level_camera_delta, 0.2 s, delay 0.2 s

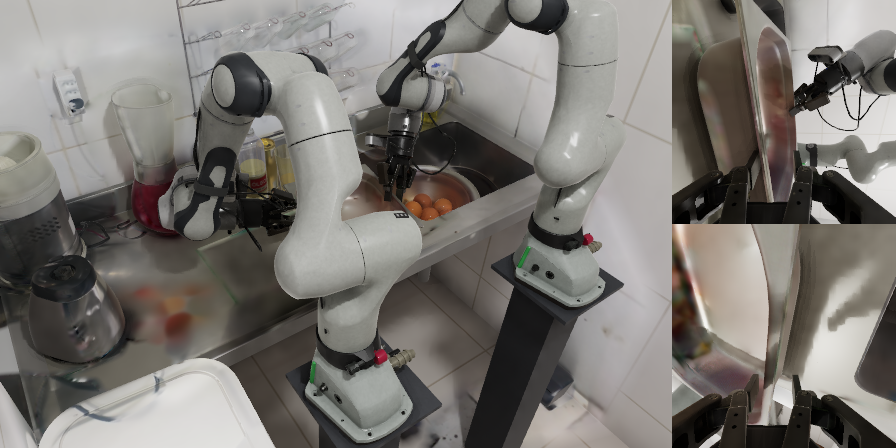R 170 874 1187, -11 80 -59, 75 46 48, 40. L -74 853 1093, 95 18 27, 18 -98 2, 40. Camera 962, 1 63 77, 100 -1 0

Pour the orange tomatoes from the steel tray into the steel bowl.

R483499520504504502499 L505519480491502499501
